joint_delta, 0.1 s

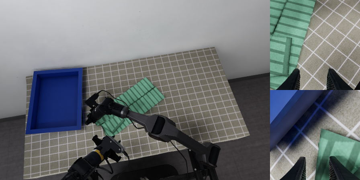R joints 53 152 -136 18 55 10, 314 234 26, 5 50 -87, 62 -70 -36, 24. L joints -51 45 -27 -2 32 1, 147 115 171, 44 -52 -73, -78 -63 -1, 27. Camera 23 50 1036, 37 -8 -93, -20 -98 0

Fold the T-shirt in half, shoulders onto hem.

R500502504501494498476 L500500500500500500501
